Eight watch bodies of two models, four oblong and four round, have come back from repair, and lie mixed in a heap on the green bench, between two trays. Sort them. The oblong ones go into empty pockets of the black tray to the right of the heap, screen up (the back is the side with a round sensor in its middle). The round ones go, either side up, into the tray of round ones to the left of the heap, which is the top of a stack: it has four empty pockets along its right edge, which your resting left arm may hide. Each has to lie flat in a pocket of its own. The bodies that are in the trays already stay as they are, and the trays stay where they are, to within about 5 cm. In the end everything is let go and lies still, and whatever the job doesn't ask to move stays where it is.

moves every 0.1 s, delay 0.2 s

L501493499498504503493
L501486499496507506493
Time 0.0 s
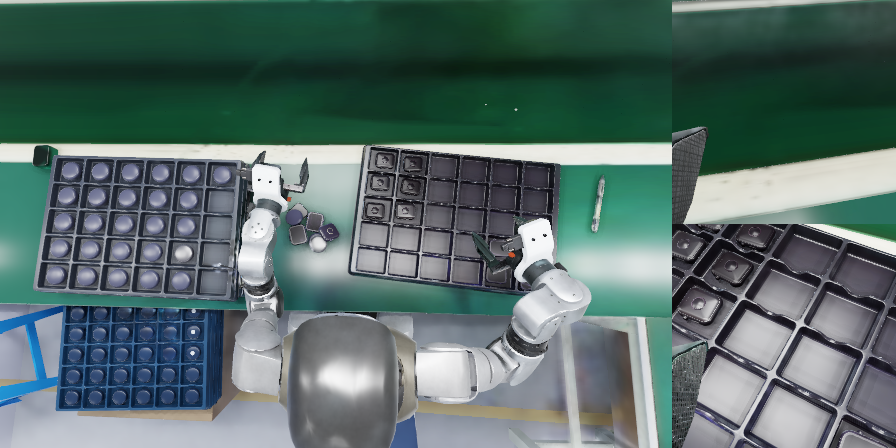C582 R571671272467561572593506537083e572667211 L468670310518530594598499482083e455681236

L501483496495510508484
L501487493494510508487
L501492492494509507490
L502495492494507505500
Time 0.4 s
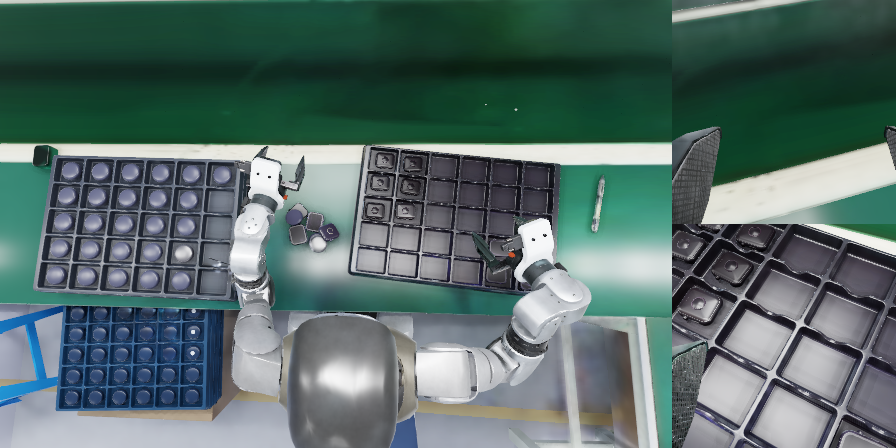C582 R571671272467561572593506537083e572667211 L469665309524534591596505472068e451677240

L503497491494507505500
L506496489494509505500
L510499483491516510500
L512502477489522515500
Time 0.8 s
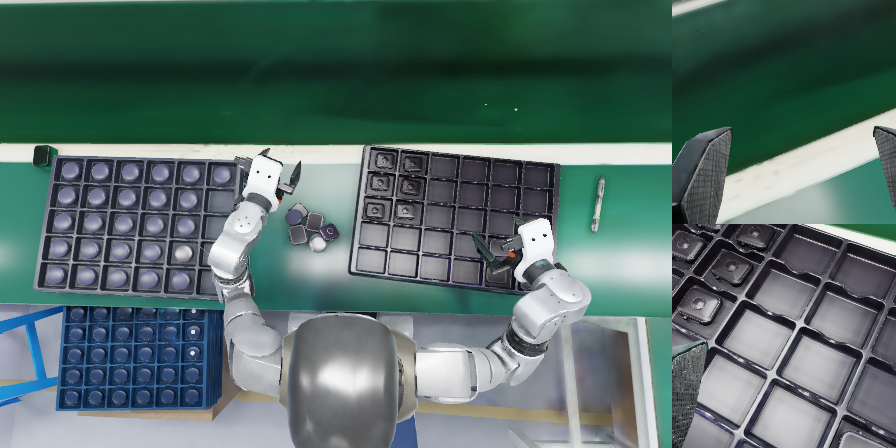C582 R571671272467561572593506537083e572667211 L470663306530543585591513461061e440668244

L513509473485527520500
L515514472483530522500
L512515474483530522500
L509516477484528522500e491449502
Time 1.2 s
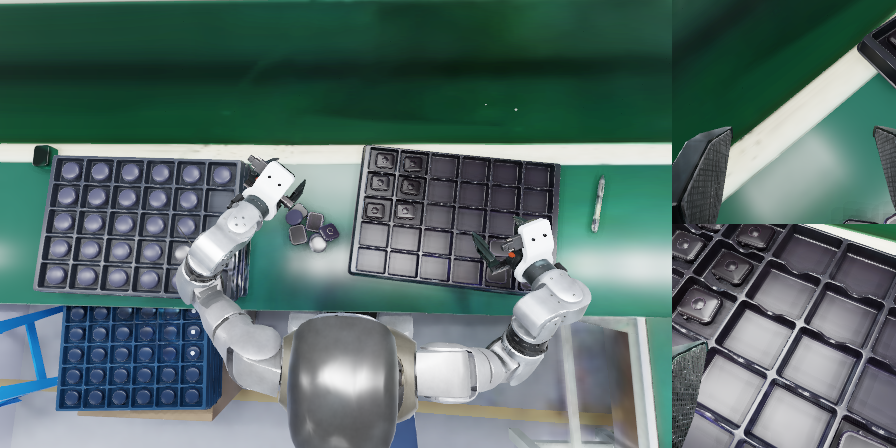C582 R571671272467561572593506537083e572667211 L474664298541561568573524436061e431656245

L508517478485527522500
L507517478485528523500
L506519476484529525500
L504518476485529526500
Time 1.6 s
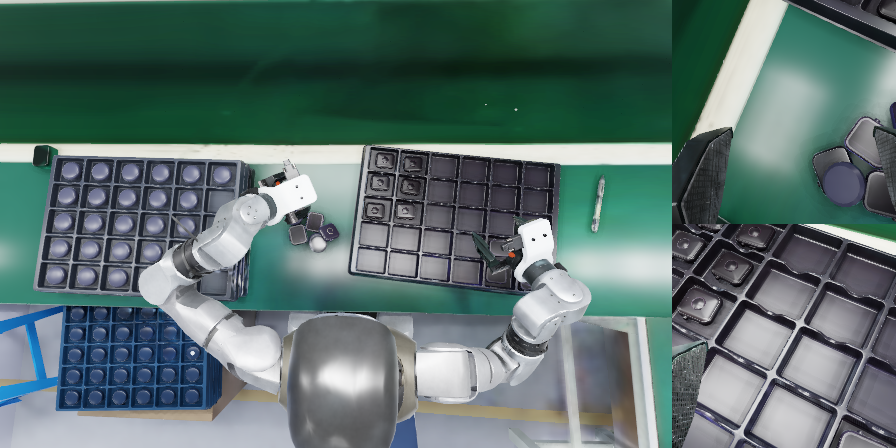C582 R571671272467561572593506537083e572667211 L480669288542583538534524409061e429638247

L507519473485529526500
L508519472486529526500
L507514479491521519500
L504509487495512512500
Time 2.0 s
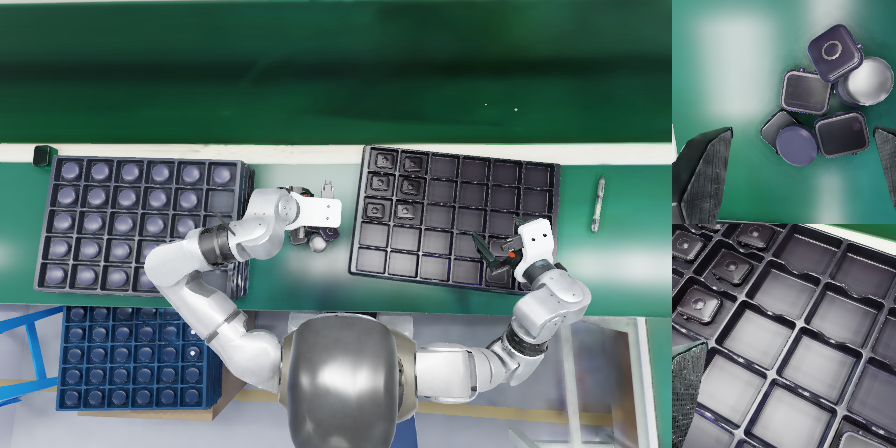C582 R571671272467561572593506537083e572667211 L484677274517598502484505401061e437630254

L503502496499504505500
L503497503
L503495507504499499500
L504494508504499498500
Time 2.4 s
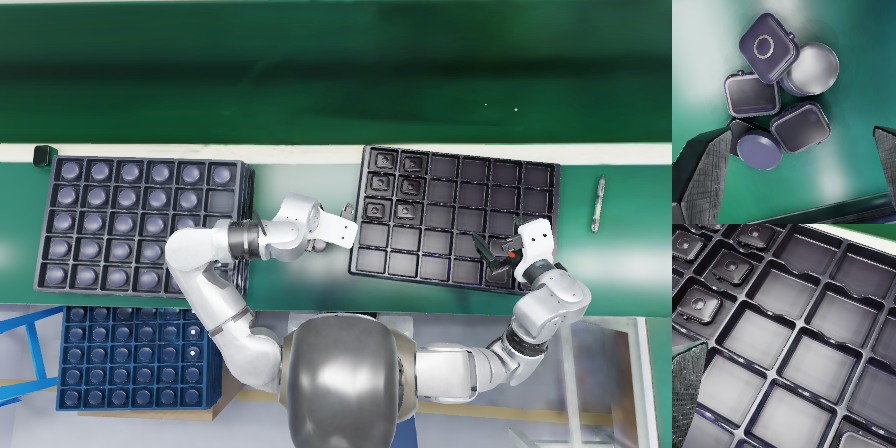C582 R571671272467561572593506537083e572667211 L484681269505600493472495404061e443628258

L504494508504499498500
L504494508504499498500
L504494507503499498500
L503496505
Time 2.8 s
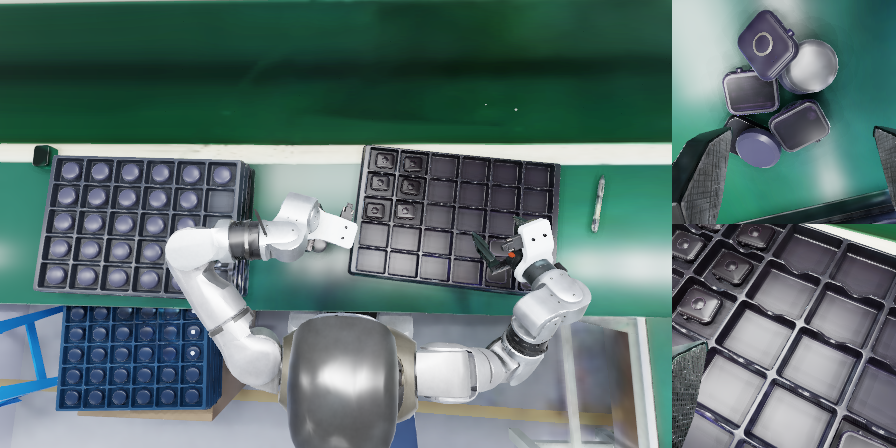C582 R571671272467561572593506537083e572667211 L484680269505600495473496404061e443628258

L502498503
hold
hold
hold
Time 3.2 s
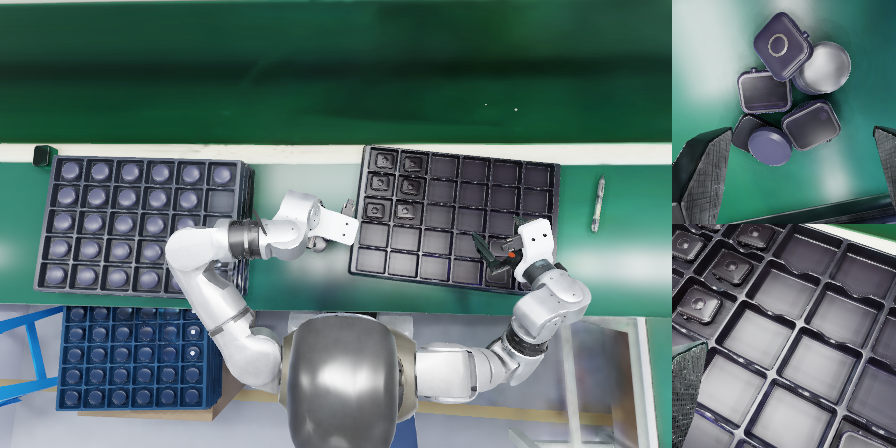C582 R571671272467561572593506537083e572667211 L485679271507600497473498404061e443628258

L497502502501505500500
L493505504501510500500
L489509505501518500495
L487511506501524501495
L486512506501529501500
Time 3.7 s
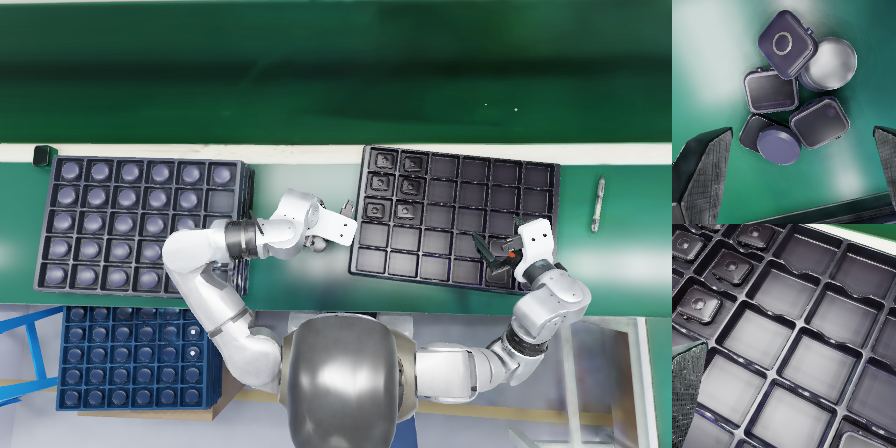C582 R571671272467561572593506537083e572667211 L483680272507600498464500407059e441628257

L487511506501531501500
L487511505501531501500
L488510505501532501500
L487510505501532501500
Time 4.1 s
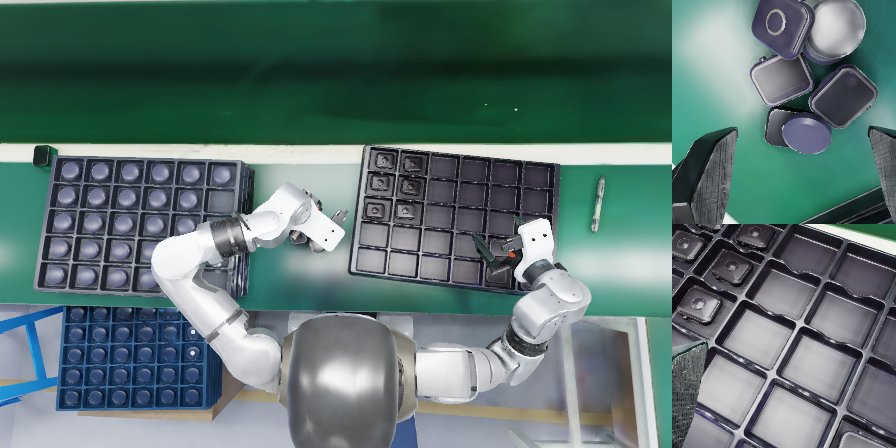C582 R571671272467561572593506537083e572667211 L479683274506600497437502422056e437629255

L487510505501532501500
L486510505501532501500
L487511505501531500500e501500501
L486511505501531500500e502501502
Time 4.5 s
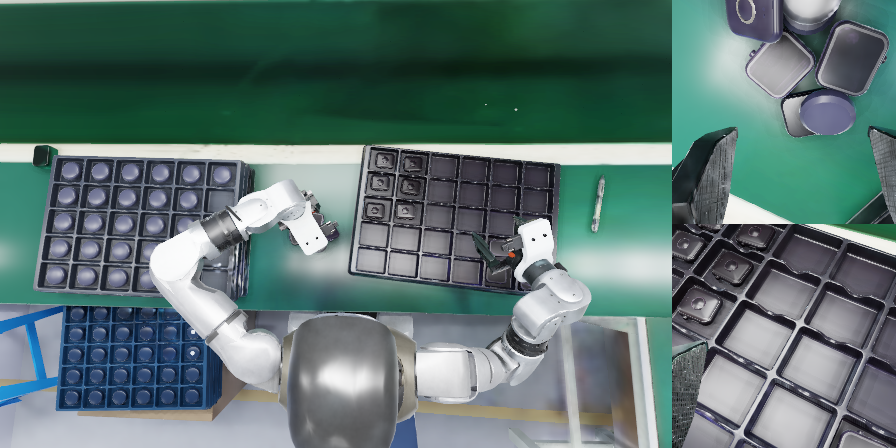C582 R571671272467561572593506537083e572667211 L474687277504600498410503456056e435631254

L486512504500531500500
L487511504500525500500
L488510503500519500500
L493506501499510500500
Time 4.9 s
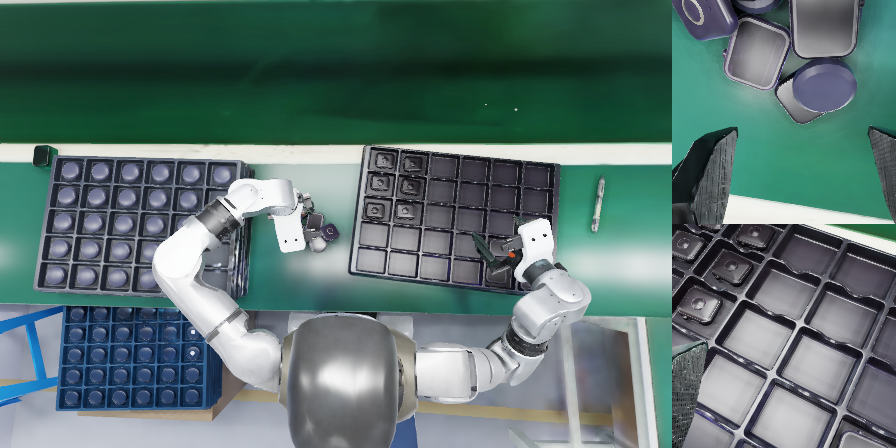C582 R571671272467561572593506537083e572667211 L470690279504600499401504487056e436632254

L498502499499505500500
L501501498
L501500498
L502500497
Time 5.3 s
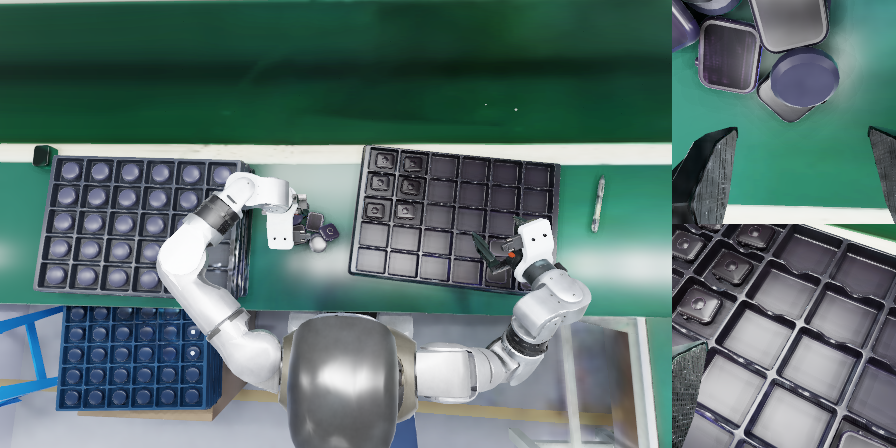C582 R571671272467561572593506537083e572667211 L467692281502600499400502500056e437633255

L502500497
L502500498
L501500498
hold
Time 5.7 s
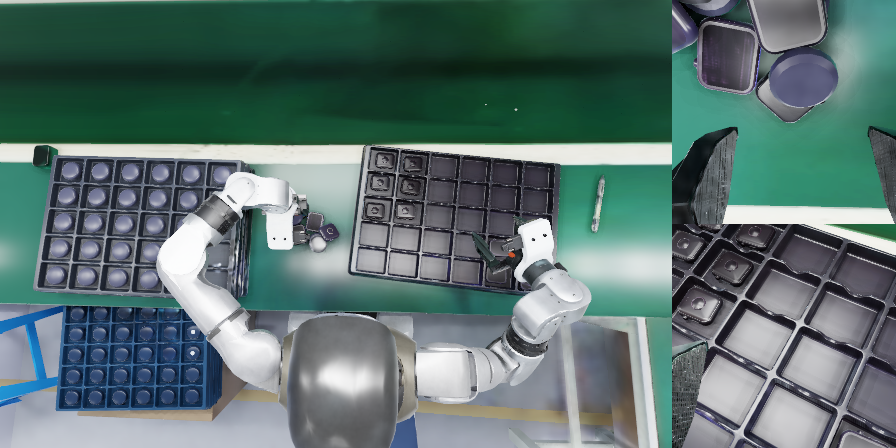C582 R571671272467561572593506537083e572667211 L467692280503600499400503500056e437633255

hold
hold
hold
hold
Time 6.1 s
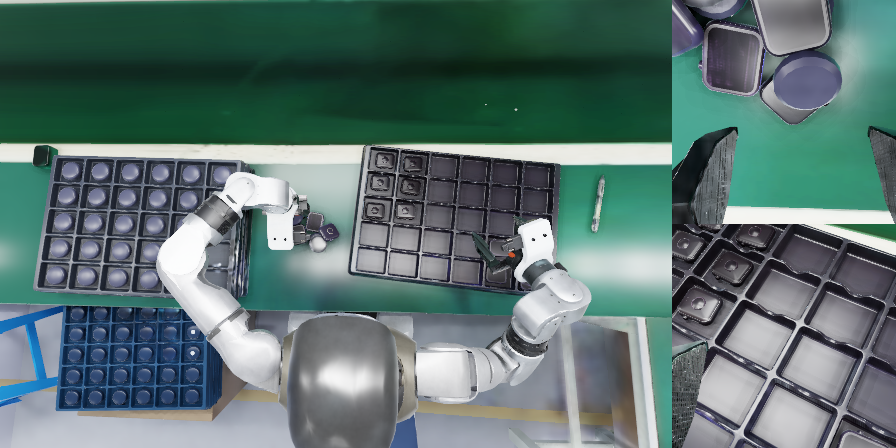C582 R571671272467561572593506537083e572667211 L467691280503600498400503500056e438634256

L498509501495500499500
L497518502490500498500
L496527500488500499500
L496530498489500499500
L496525498494500500500
Re504494494 L495518500
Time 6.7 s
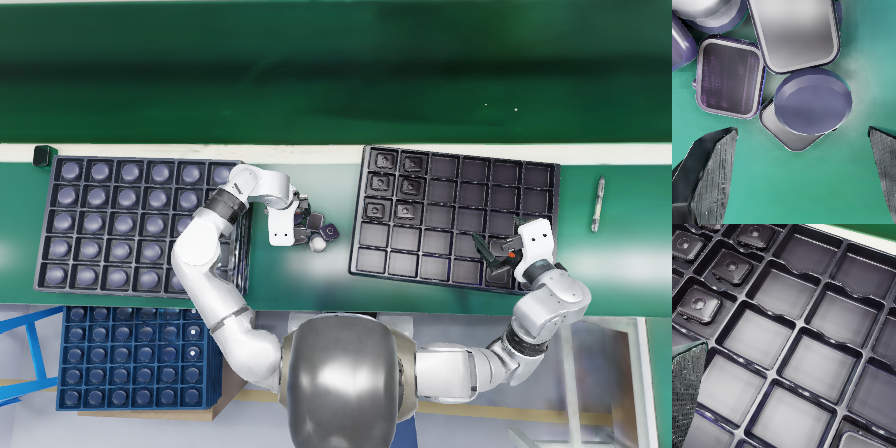C582 R571671272467561572593506537083e572667211 L467698280506599487400506500056e441637258

R493502500499497499492e504494494 L497511501
R483502500499493498492 L500507501
R466505501497482491483 L499504501
R451509499495472485487 L499502501
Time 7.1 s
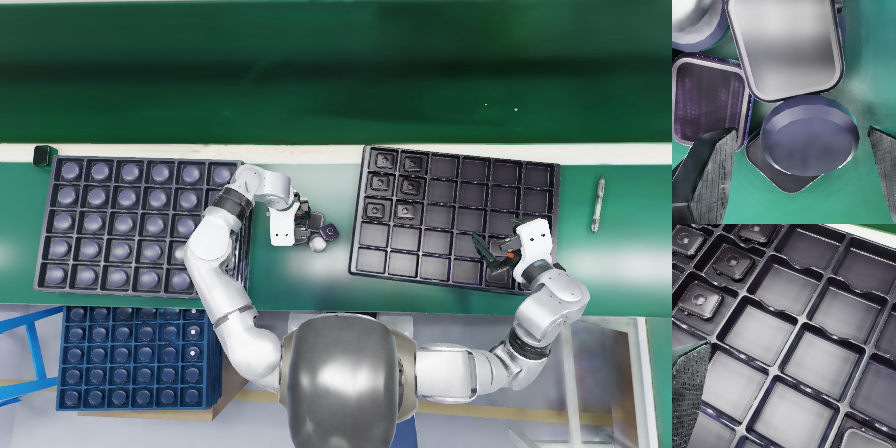C582 R569672272466563570592506539076e573665211 L467705279507598483400507499056e443642259

R445512498493464482482 L499501501501501501491
R445513497492461481487 L499501501501501501491
R449514497490460480493e512468534 L500501501500501501482
R453515496490461480500e507465541 L499501500500500501486
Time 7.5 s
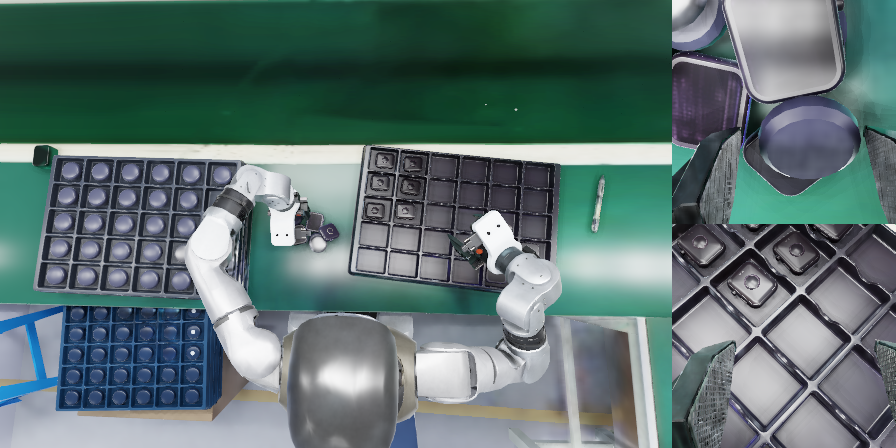C582 R552674273456574550570493571053e575659217 L467705279506598483400506499048e443642259

R457517493489464483500 L499496500500500501493
R461518493489468484500 L499491500500500501494
R464517494489470484500 L494474501502496501494
R466518493489471483500 L490459502503492502504
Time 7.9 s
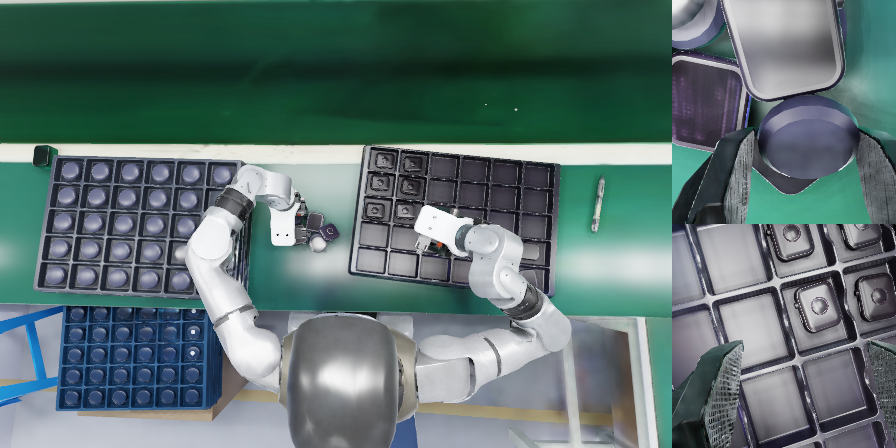C582 R534676274457587523527488596052e576649233 L466704279505598483400505500041e442640259

R459520495489470482500 L475448505507484503500
R453521496490468481500 L464446506509479504500
R444521499494479485500 L447457509511473506500
R441521502497491490500 L441469510511472506500
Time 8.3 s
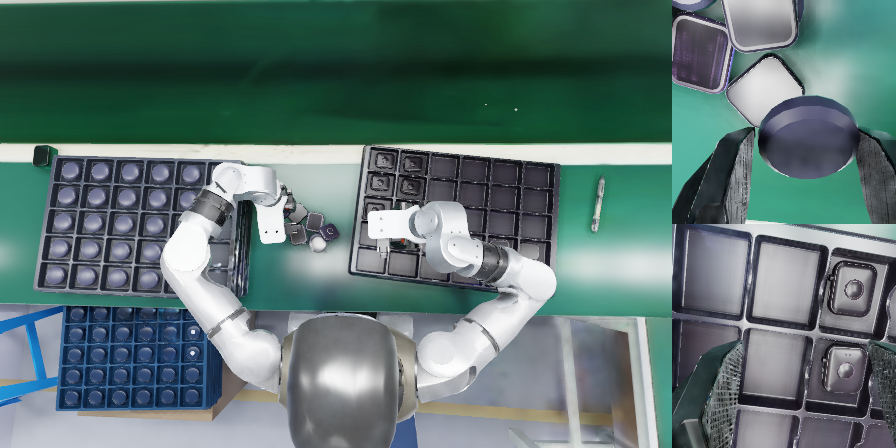C582 R516681273471596497484498599052e563644251 L457687282503600494402502482041e436632254

R435518504500500495500 L437486512510475506500
R434515509502503498500 L437495514509479506500
R438512511503504499500 L452500512506487504500
R442510512504504500500 L466500508504492503500
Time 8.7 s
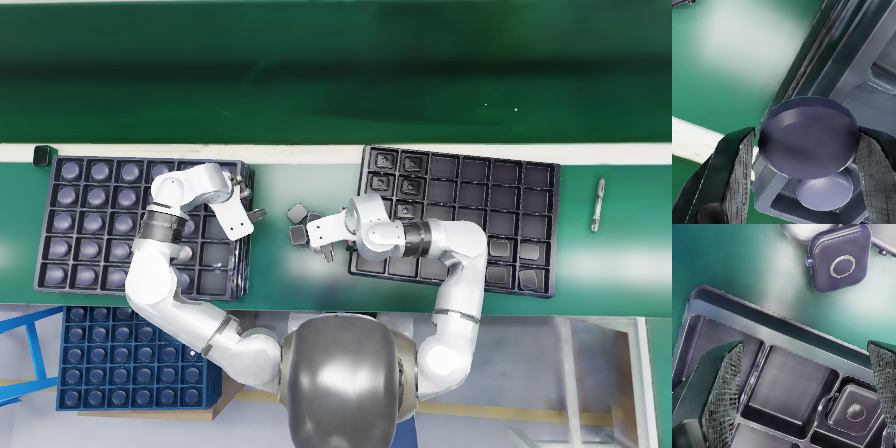C582 R492688271480597488472506596052e540645262 L437680286495600507412499453041e429627246

R459506512504504500500 L483500504502497501500
R473503512504503500500 L494500502
R488499510503502500500
R493497507503501501500
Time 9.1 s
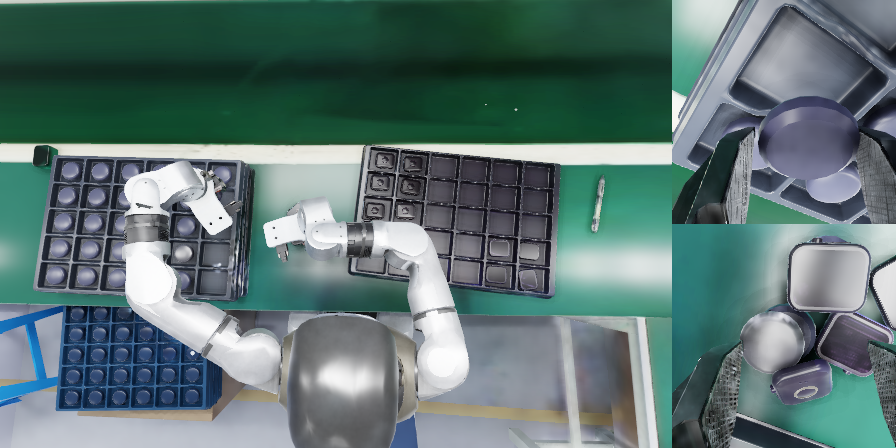C582 R477692272480597489475506597052e523647261 L428680288493599510415499447041e428628245

R497496505503500501500
R497495504503500501500
R497495504
R497495504
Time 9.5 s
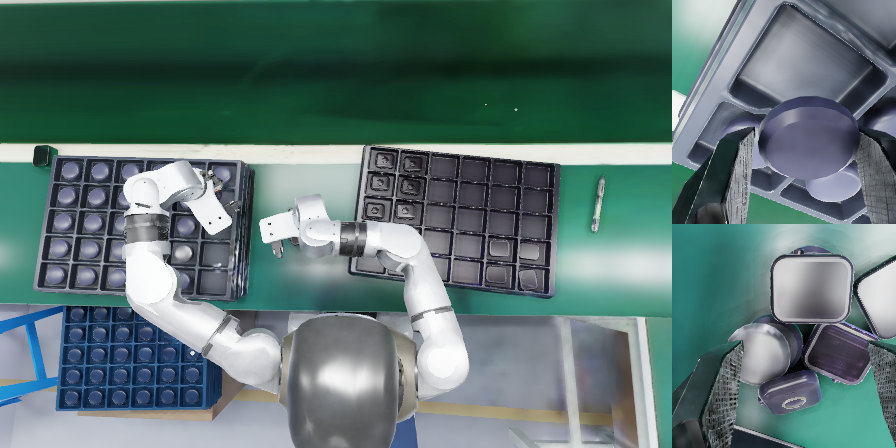C582 R475693273480598490476505597052e521647260 L428680288493599510415499447041e429628246

R497496503
R498498501
R498499501
hold
